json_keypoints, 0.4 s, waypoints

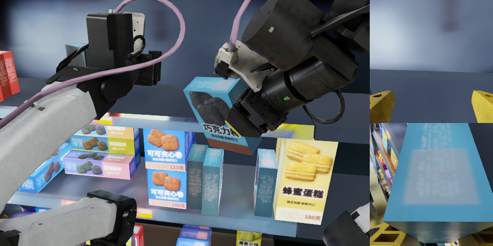R 77 -10 312, 61 53 -59, 79 -44 42, 34. L 233 223 363, 98 17 -1, 17 -98 -8, 72. Camera -401 4 487, 91 15 -38, 16 -99 0
{"right": {"points": [3.7, -73.3, 382.2, 56.0, 2.0, 300.2, 98.5, -22.0, 323.0]}, "left": {"points": [114.7, 202.0, 365.0, 240.8, 178.1, 359.8, 224.9, 268.0, 366.8]}}

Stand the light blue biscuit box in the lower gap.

{"right": {"points": [-7.5, -50.8, 275.1, 77.5, 3.9, 206.9, 97.7, -32.8, 216.1]}, "left": {"points": [126.3, 203.2, 379.7, 247.6, 239.1, 356.7, 190.8, 311.8, 356.0]}}
